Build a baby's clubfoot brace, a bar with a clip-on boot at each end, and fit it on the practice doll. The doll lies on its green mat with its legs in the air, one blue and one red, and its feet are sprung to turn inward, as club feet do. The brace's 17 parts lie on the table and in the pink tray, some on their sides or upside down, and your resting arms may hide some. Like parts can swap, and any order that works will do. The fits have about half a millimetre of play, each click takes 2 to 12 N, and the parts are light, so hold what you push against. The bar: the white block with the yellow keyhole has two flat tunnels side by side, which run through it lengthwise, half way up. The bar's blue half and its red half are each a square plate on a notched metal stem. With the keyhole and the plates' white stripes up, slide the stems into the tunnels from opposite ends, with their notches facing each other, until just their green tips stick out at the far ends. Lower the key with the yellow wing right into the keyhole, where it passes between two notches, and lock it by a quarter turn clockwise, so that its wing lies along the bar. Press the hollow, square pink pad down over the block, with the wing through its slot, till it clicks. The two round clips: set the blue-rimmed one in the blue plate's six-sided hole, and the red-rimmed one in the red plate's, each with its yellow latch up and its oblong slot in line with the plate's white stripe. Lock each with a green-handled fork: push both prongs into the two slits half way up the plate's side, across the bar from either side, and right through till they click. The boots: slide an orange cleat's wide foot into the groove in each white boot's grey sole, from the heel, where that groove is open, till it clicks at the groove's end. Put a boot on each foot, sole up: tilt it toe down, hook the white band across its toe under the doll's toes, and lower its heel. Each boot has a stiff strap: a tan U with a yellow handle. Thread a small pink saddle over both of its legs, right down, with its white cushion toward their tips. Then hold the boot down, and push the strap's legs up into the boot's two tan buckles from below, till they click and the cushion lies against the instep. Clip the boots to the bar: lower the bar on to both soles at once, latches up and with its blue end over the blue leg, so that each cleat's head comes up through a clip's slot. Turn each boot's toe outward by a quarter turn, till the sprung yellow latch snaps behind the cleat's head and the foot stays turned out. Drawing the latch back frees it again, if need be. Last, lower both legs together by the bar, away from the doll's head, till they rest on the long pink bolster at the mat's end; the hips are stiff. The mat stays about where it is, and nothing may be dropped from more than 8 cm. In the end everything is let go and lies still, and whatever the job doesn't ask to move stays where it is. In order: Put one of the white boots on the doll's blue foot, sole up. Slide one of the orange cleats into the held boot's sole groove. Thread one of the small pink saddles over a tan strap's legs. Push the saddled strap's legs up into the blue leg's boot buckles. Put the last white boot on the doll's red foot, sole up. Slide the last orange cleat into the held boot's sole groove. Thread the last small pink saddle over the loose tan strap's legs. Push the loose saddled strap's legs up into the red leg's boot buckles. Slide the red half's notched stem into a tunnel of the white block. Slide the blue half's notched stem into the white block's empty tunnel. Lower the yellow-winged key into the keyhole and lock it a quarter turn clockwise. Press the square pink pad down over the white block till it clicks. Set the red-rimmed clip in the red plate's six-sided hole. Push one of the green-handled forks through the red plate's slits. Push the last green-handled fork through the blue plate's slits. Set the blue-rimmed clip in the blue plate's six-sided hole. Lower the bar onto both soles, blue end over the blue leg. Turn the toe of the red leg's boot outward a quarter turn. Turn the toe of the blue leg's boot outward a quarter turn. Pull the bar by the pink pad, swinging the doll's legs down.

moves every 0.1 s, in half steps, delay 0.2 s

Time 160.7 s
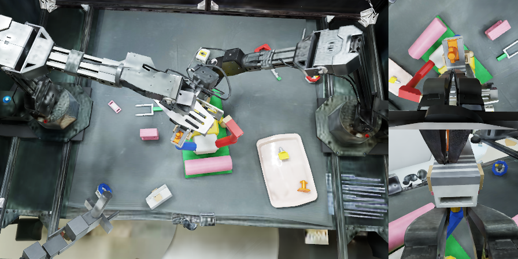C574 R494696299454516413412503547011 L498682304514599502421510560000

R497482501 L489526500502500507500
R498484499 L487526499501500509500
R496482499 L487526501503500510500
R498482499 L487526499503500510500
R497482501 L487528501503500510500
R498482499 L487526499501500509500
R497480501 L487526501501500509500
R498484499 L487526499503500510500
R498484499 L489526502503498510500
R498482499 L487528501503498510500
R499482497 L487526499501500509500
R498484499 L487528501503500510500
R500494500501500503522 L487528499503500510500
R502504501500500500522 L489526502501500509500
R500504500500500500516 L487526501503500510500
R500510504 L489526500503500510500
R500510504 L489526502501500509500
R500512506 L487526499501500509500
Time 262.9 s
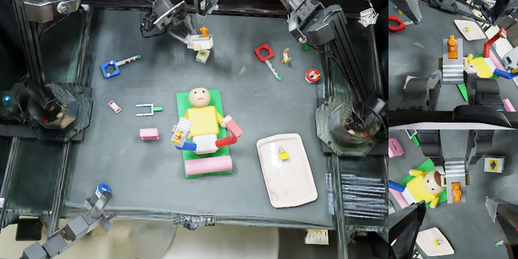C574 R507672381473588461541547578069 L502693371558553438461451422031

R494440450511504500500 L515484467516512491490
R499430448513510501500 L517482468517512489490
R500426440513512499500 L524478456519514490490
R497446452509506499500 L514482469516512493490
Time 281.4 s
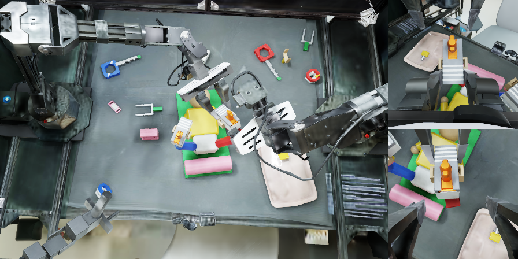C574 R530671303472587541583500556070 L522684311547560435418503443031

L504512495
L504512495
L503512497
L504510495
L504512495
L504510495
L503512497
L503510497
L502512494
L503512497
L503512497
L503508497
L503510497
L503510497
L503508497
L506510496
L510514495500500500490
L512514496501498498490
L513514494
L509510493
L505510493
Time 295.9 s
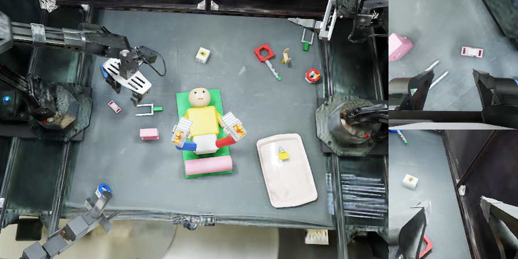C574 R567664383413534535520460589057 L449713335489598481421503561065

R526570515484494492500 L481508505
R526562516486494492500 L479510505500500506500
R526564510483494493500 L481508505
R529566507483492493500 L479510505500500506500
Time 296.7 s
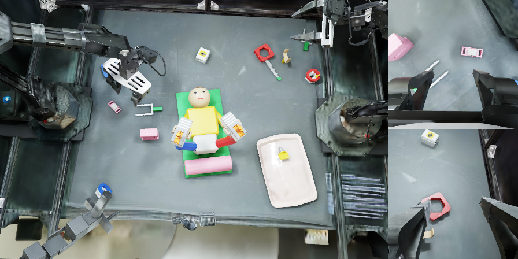C574 R576690385416551518505475597057 L449713335489598481421503561065

R531556491482492502500 L481508505
R529556486480492503500 L481508505
R529550486481492503500 L479510505500502506500
R520530493488496504500 L481510505
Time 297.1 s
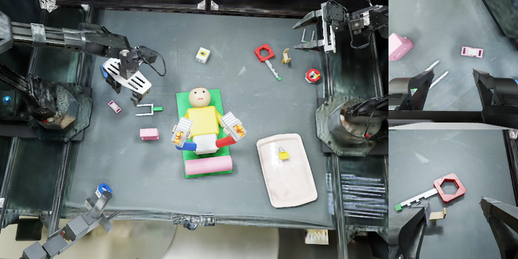C574 R582701383417555506498486599057 L449713335489598481421503561065

R516522493490496505500 L479510505500500506500
R514522491492496505500 L481508505
R514520491492498505500 L479510505500500506500
R513516494492500505500 L481508505
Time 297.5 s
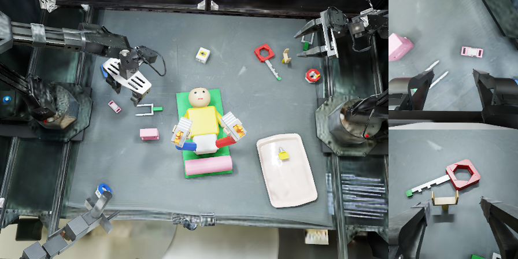C574 R586708380416554497493494600057 L449713335489598481421503561065

R511512494492500505500 L481508505
R508510495493500506500 L481508503
R506508496496500505500 L481508505
R507510498496500505500 L481508505
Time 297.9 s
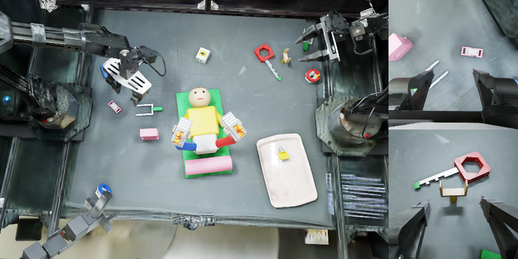C574 R588711378416553492490499600057 L449713335489598481421503561065

R508510497494500504500 L479510505500500506500
R506506500 L481510505
L481510505500500506500
R500498504 L479510505500500506500
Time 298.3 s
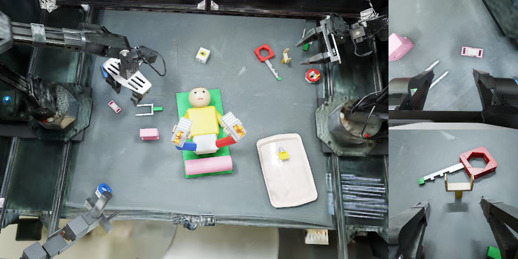C574 R589713376415552489489502599057 L449713335489598481421503561065

R500496504 L481508503
R500496506 L481508505500500506500
R500498504 L479510505500500506500
R500498504 L481510505
R499498504 L481510505500500506500
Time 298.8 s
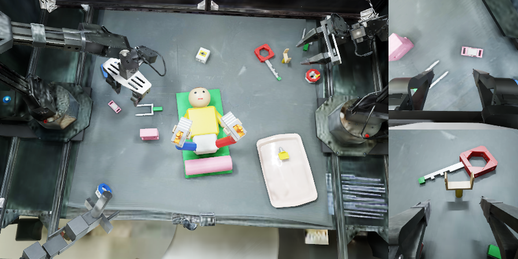C574 R590713376415551489489502599057 L449713335489598481421503561065

L481508503
L481508505
L479510505500500506500
L481508505
L481508505
L481508503
L479510505500500506500
L481508503
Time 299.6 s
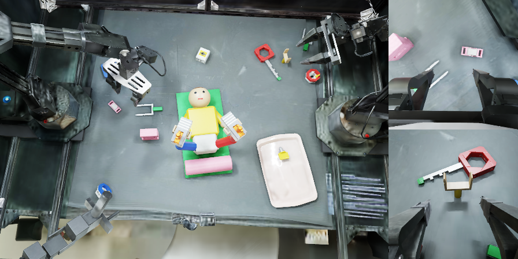C574 R589713377414551490490502599057 L449713335489598481421503561065

L479510505500502506500
R489504500 L451522504498510510500
R478510500 L427534506498520512500
R471514497502496501500 L414538507498524512500
R477510493 L433530506500516511500
R479508494 L450534502500508511500
R481510495 L460542499501504509500
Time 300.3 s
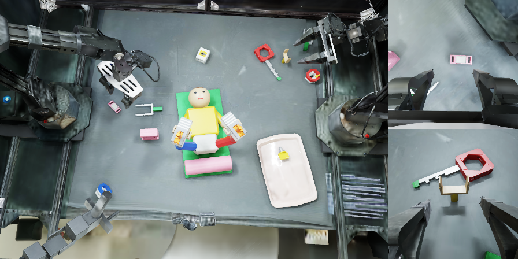C574 R587714378414550491490501599057 L441717335485597481427502569065

R479510494 L461546496498504510500
R481508493 L463540496498504510500
R486506492 L468530498498502510500
R488508493 L471526497499502508500
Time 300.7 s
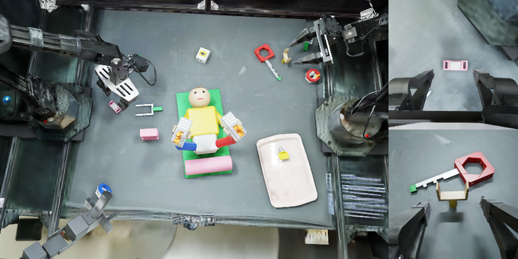C574 R584715378414550491490501599057 L438722334483597482429501570065

R487508490 L471526497499502508500
R485508490 L472526495499502508500
R485508490 L472526495497502507500
R485510488 L470528495497502507500
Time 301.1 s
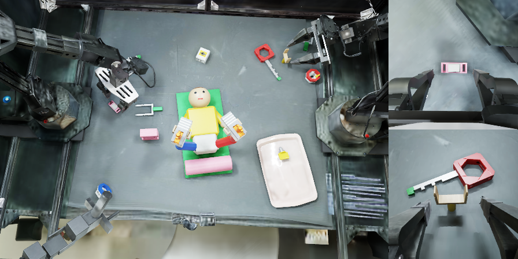C574 R582716378414550491490500599057 L437725334483597482428500570065

R488510487 L470524495499504508500
R490508487 L472518495499502508500
R494504487 L474514496499502508500
R494504487 L474514496499502508500
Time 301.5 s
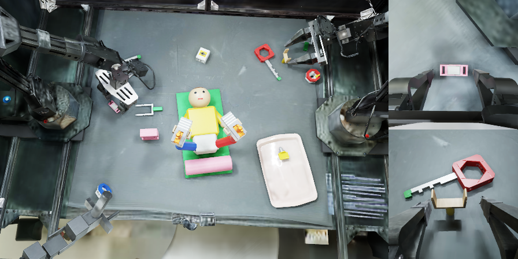C574 R581717379414550491490500599057 L436727334483597482428501570065

R496502488 L474512496499504508500
R496502488 L474514496499502508500
R496504488 L474514496499502508500
R496504488 L474512496499502508500
R495504485 L474514496499502508500
R495504485 L474514496499504508500
R496504488 L474514496499504508500
R496504488 L474512496499502508500
R496502488 L474514496499502508500
R496502488 L472514495499504508500
R494504483 L470510495498504510500
R492504477 L472506495499504508500
R494504478 L469508492498504510500
R496502483 L469510492498504510500
R496502488 L470516495496502509500
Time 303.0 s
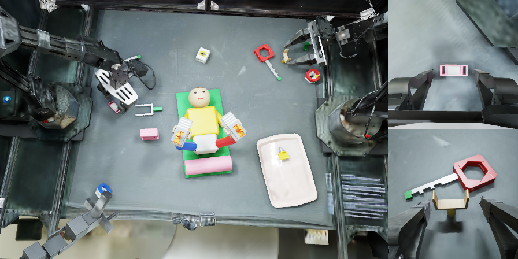C574 R580718378414550491490500599057 L436727334483597482429501570065

R496502488 L472520495496502509500
R496502488 L470518495498502510500
R496502488 L470518495498502510500
R496500488 L471518497499502508500
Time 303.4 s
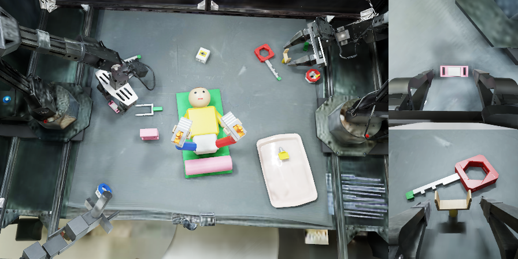C574 R580718378414550491490500599057 L436727333483597482429501571065

R496500488 L471518497498502510500
R496500488 L472518495499502508500
R496500488 L472518495499500508500
R496500488 L472516495499500508500
R496500488 L471518497498502510500
R496500488 L471516497499502508500
R496502488 L469518497498500510500
R496502488 L472518495498500510500
R497500490 L471518497498500510500
R497500492 L471518497498502510500
R498500493 L471518497498500510500
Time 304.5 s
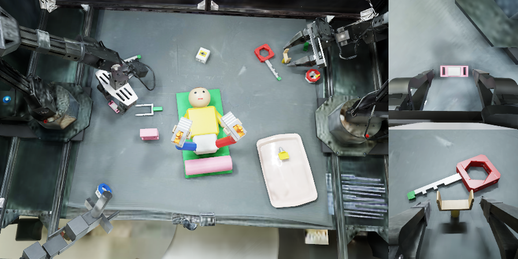C574 R580718377414550490489501599057 L436727333483597482430501571065

R497500492 L470516495498500510500
R497500492 L471518497498500510500
R498500493 L471518497498500510500
R497500492 L471518497498500510500
R497500492 L471518497498500510500
R497500492 L471518497498500510500
R497500492 L471518497498500510500
R498498493 L471518497498500510500
R498500495 L469516497498500510500
L471518497498500510500
L471518497498500510500
L471518497498502510500
L471518497498500510500
R500498500501502498460 L471516497499500508460
R500498500501502498460 L471518497498500510460
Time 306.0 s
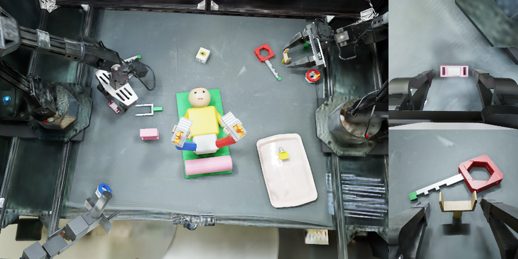C574 R580718376414550490489501599057 L436727333483597482430501571065

R501498498500500500460 L468516500500502511460
R500498500500500500462 L465516501500502511460
R501500498500500500462 L463516503499502513460
R501500498500500500462 L464516503499502513460
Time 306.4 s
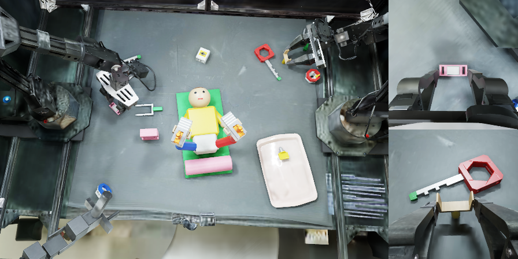C574 R580718376414551490489501599038 L437727332485597481429503570046

L465516501499502513490
L467516502500502511490
L464516503499502513490
L464516503499502513490
L466516504500502511490
L464518503499502513490
L464516503499502513490
L466516504500502511490
L463516503499504513490
L463516503499504513490
L465516501500502511490
L464516503501502513490
L465516501499504513490
L463518503499502513490
L464516503499502513490
L467516502500502511490
L464516503499502513490
R499470502 L473492504500502511490
R499440504 L478468506501502509490
R495424517513502499490 L483450506502500507490
R493422534526504495490 L487442506
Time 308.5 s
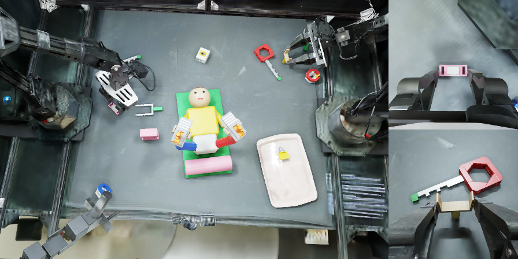C574 R580715376414551491490501599038 L436726332483597481429502571046

R489430549536506495490 L487462506
R486440557541508494490 L487486506
R485440561543510493490 L487500506
R485436561543510493490 L487504506
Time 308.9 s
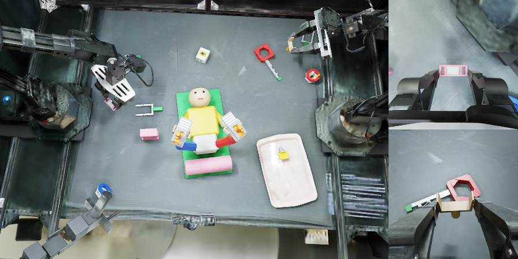C574 R579703380416554501492487599038 L436718333482597481429501571046

R486426559545512496490 L487504506
R486422557544512498490 L487504506
R488444541530508501490 L485504505
R490440537528508500490 L487504506
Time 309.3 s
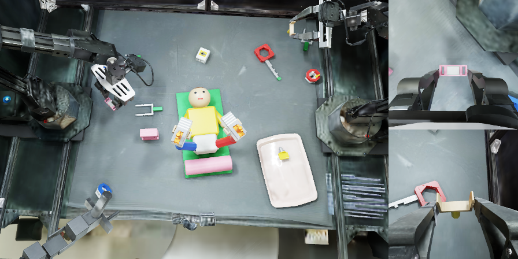C574 R577693388418554520497462593038 L436717333482597481429501571046

R491428539532512500490 L485504505
R491436533528508500490 L487504506
R490430531529508503490 L487504506
R492422531531510503490 L488506504
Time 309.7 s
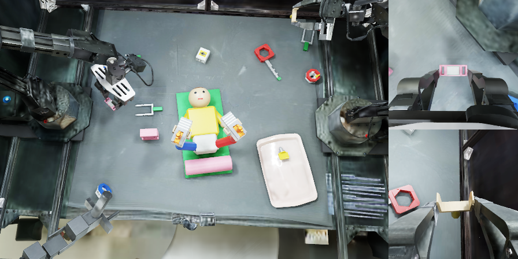C574 R575683393420550533502447585038 L436717333482597481429501571046

R491426529529510503490 L488506504
R492422525528510505490 L490504505
R493414523530510505490 L488504504
R494418521528510505490 L489506502
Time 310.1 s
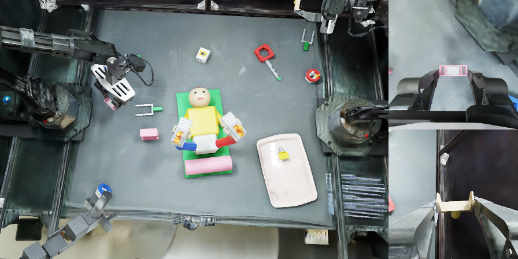C574 R574672396422543545506433574038 L436717333482597481429501571046

R495416519528512506490 L490506503
R497412518529512507490 L489506502
R497412518528512506490 L489504502
R499410525525516508490 L489504502
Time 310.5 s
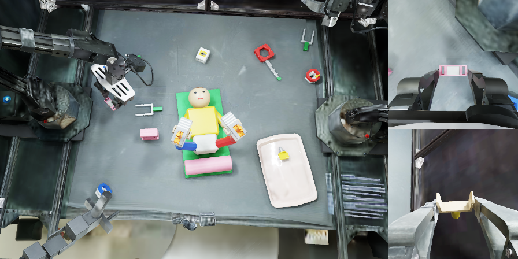C574 R574660398424533556512422561038 L436717333482597481429501571046

R498406532524518509490 L490506503
R498412532523516511490 L490506503
R501410537522520511490 L490504503
R502410539518522514490 L489504502
